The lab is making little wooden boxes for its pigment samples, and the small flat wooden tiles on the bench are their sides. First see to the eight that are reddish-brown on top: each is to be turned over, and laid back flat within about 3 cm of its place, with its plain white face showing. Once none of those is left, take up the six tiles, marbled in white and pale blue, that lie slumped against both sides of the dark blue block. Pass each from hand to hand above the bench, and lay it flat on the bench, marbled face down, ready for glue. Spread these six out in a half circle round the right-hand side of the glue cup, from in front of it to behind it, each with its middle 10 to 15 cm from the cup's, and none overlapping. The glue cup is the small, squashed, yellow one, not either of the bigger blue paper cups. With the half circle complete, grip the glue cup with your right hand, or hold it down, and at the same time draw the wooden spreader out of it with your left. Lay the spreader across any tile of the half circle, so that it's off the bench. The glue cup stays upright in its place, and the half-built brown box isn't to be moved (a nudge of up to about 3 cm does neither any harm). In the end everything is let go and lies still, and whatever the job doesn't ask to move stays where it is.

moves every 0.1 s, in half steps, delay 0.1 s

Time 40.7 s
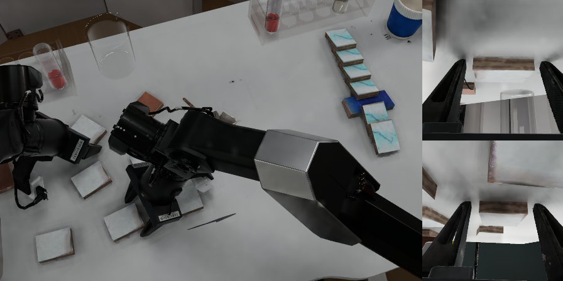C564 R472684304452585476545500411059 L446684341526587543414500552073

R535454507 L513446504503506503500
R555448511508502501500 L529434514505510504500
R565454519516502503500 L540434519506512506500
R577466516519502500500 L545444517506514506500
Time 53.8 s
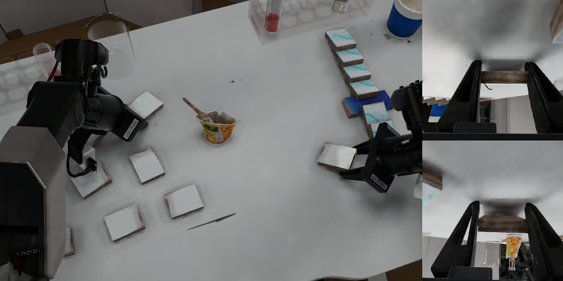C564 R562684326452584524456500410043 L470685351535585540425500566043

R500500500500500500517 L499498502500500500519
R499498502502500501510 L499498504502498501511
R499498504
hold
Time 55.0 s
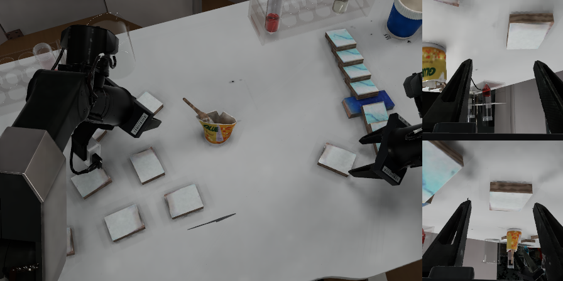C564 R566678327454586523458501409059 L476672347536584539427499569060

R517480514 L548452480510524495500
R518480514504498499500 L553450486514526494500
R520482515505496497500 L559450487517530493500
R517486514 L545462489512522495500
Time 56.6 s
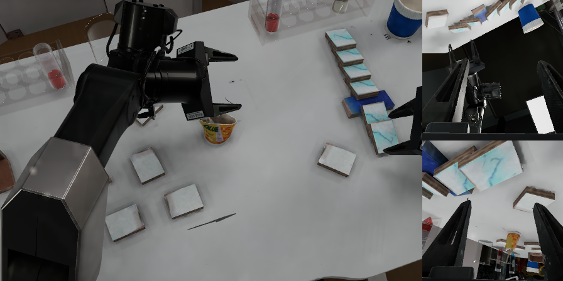C564 R578671334460589523474513404059 L514646344578553533491456590067

R509506505517456478500 L529496507528524490500
R505502504531418462500 L527494509530524491500
R501498503532406460500 L525498508530522491506
R497496501528404459500 L523498507531522489506
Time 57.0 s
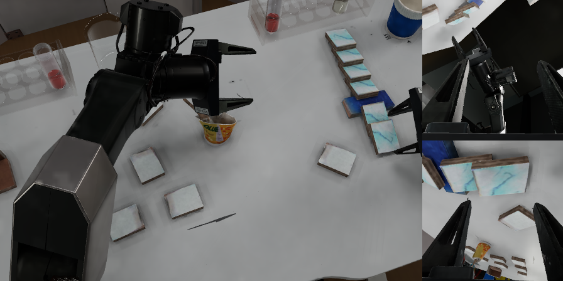C564 R581672335469592523518529406059 L520645346586541529502438579068

R499496504524404459500 L521498507533520488505
R495498503520410462500 L517502507531518489500
R497500503512444476500 L511506504519512493500
R498500499510440476500 L510504503519510493500
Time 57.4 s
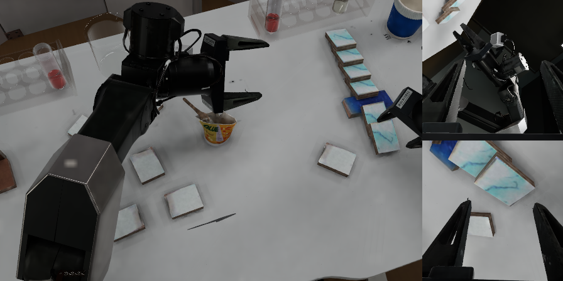C564 R581672335481596522577529444059 L524644347593528525506423563074

R499500502511416466500 L513498504528514490500
R496498501507440477500 L510500501521510492500
R497498501504438476500 L510508503521510492505
R502500501505410464500 L510506501530514491505
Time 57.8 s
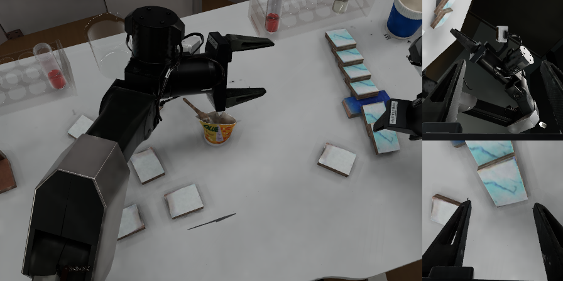C564 R581672335489597521599513490059 L526643348595519523506414550075

R497500503503442478500 L508506502521510494500
R496500501499486496500 L502508501505504497500
hold
hold
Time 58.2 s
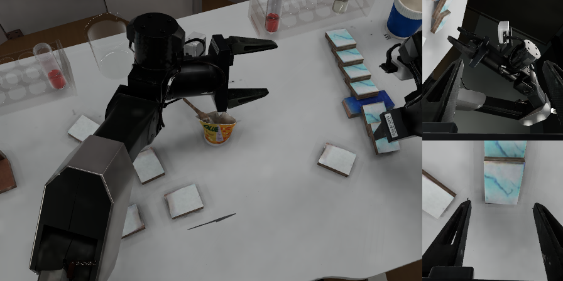C564 R581672335495598520598500522059 L527645349597514520505409540078

hold
hold
hold
hold
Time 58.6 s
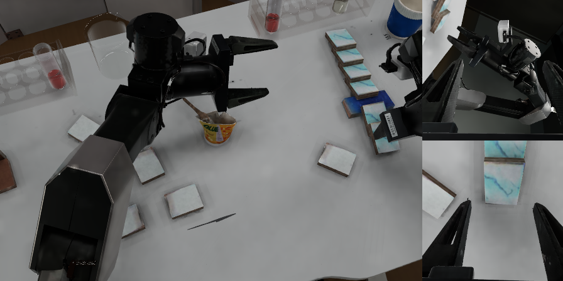C564 R581672335495598520598500522059 L527645349597514519505409540078

hold
R500520506
R498542512
R500550506498502499500
R500544500
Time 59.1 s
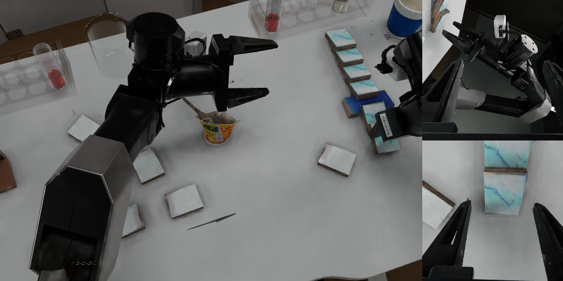C564 R580678337495598520598500522059 L527644349597514519505408540078

R500532500
R500528500
R501516498500500500460
R501508496500500500460
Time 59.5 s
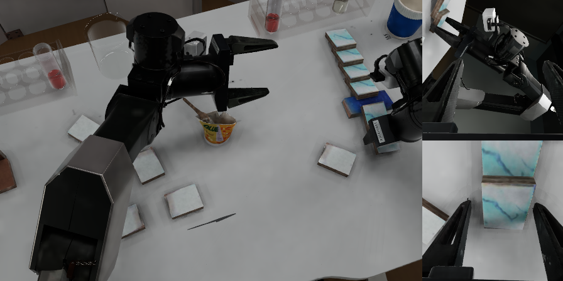C564 R580683337495598520598500522045 L527644349597514519505408540078

R503502499500500500460
R501500498500500500460
R501500498500502500460
R503500499500500500460
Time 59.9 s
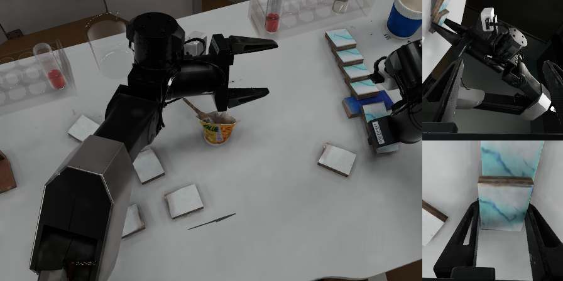C564 R580683337495598520598500522040 L527644349597514519505408540078

R496474499508498507490
R492446499516494516490
R470412503525492521490
R452396506528492524490
R427396506530490524490
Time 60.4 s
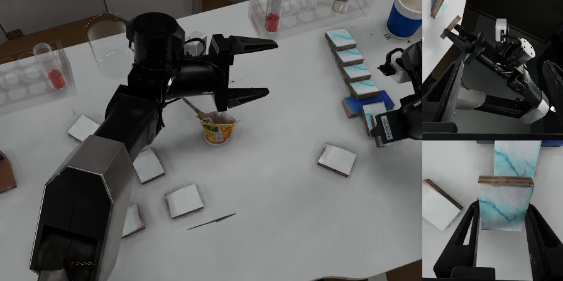C564 R577672337485594530596507525040 L527644349597514519505408540078

R412402507532490525490
R399414507532488525490
R396422511532488525490
R406440510529488522490
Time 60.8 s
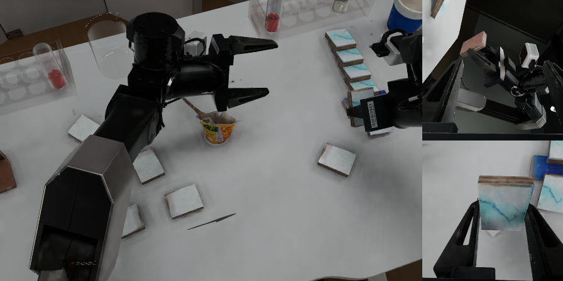C564 R558654339466581548592519534040 L527644349597514519505408540078

R419454510527490521490
R443470507518494514490
R452482506518494514490
R451484509520494515490
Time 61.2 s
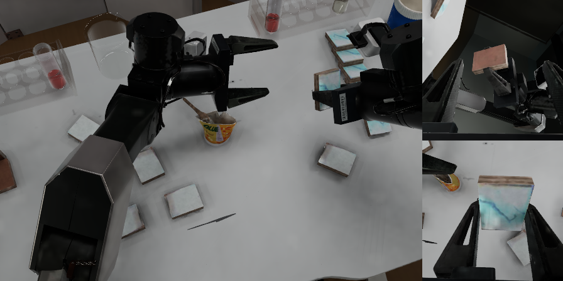C564 R546647341455569557588524541040 L527644349597514519505408540078

R461492504515494511490
R467496506515494511490
R472496508517496514490
R475502507513496511490
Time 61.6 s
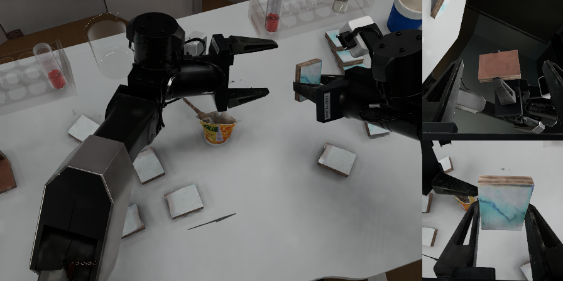C564 R538644343446554564583526548040 L527644349597514519505408540078

R480502504510496507490
R484502505510496507490
R486502506511496510490
R487506506512496508490
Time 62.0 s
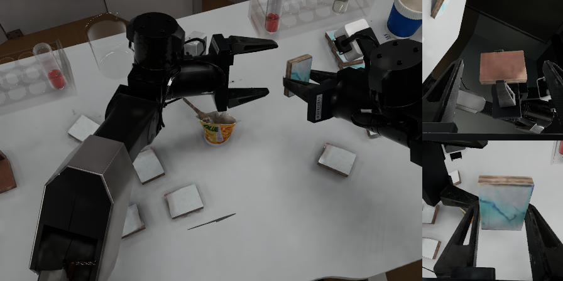C564 R535643345442546567581528551040 L527644349597514519505408540078

R486506506512496508490
R488506505510496507490
R491506501505498504490
R496504499
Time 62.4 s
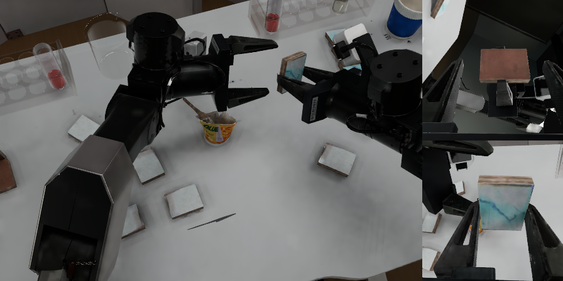C564 R533644346438538569579528555040 L527644349597514519505408540078

hold
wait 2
R497498497
hold
hold
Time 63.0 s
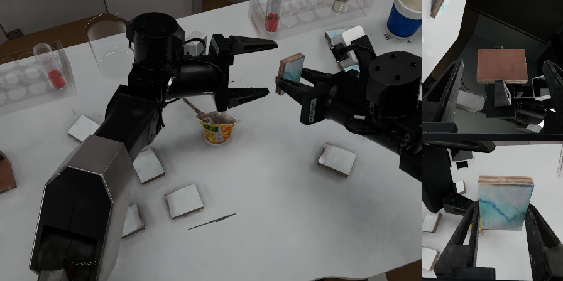C564 R533644346438537569578528555040 L527644349597514519505408540078

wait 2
L510500495
L518498491
L523496488
L522496490500502500500
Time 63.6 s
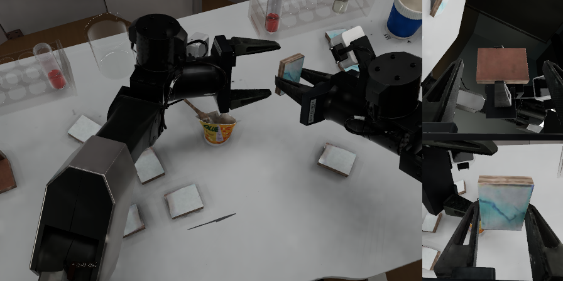C564 R533644346438537569578528555040 L528644348597513519505408540078

L513498494
L510500495
L511500493498500499500
L516496490
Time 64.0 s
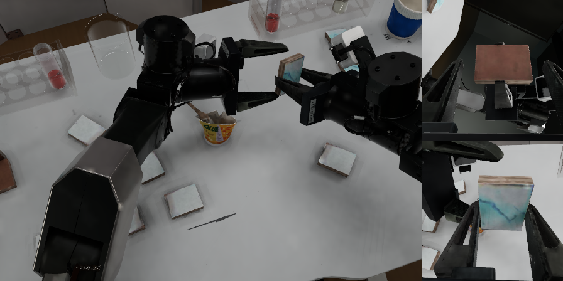C564 R533644346438537569578528555040 L531644346598513518505409540078

L513496492498502499500
L508498496500502500460
L502500501500500500460
L502502501500500500460
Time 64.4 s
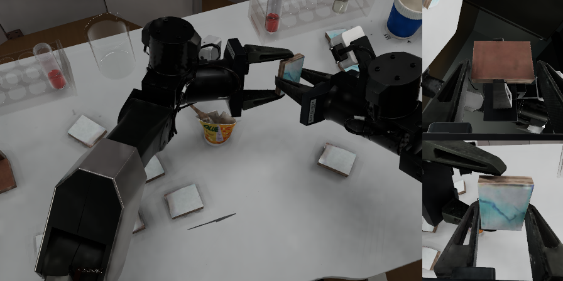C564 R533644346438537569578528555040 L532643345598513517505409541060

L502502501500500500460
L502502501500500500460
L502500501500500500460
hold
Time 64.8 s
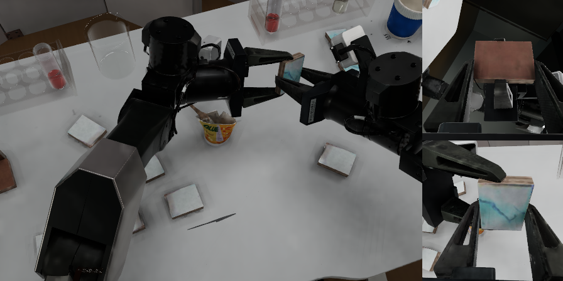C564 R533644346438537569578528555040 L532643345598513517505409541056

hold
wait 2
R500500500500500500523
R500500500500500500523
R500500500500500500519
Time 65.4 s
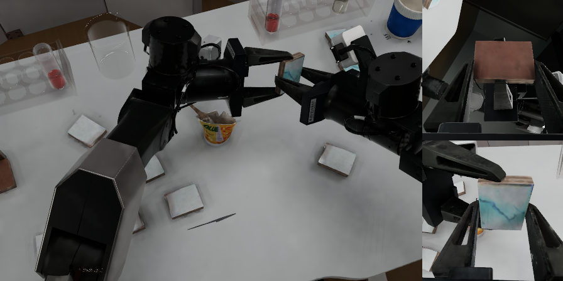C564 R533644346438537569579528555051 L532643345598513517505409541056

hold
hold
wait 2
R516496488497500497500 L479498508505498504490
R531494476495500496500 L460494514513496506490
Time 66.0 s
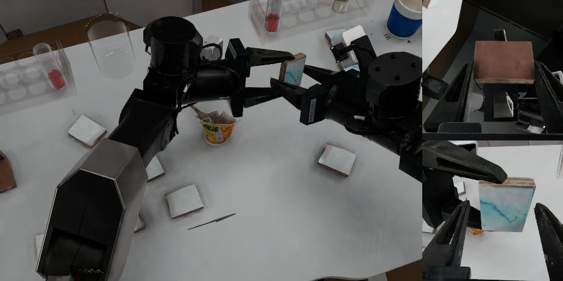C564 R533645346438538569579528555061 L533643345598513517506409540056

R548492474491502495500 L436484515522494509490
R561498480488504492500 L423472511528492511490
R552498489492504493500 L437474505520494509490
R550502495494504494500 L442492511520494509490
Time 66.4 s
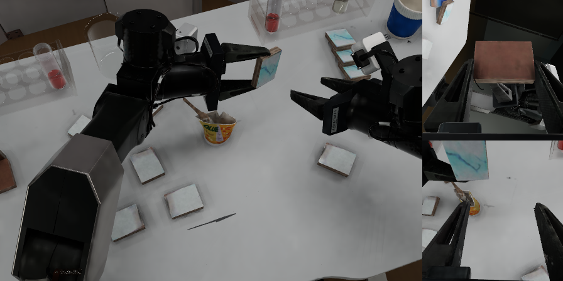C564 R541645341440545566580528553061 L522641347596517522511404526056

R556512497490504491500 L435510519525494512490
R552512500490504493500 L444516518520496511490
R551512504490504493500 L448528530521494513490
R557518506489506490500 L458542539529494516490
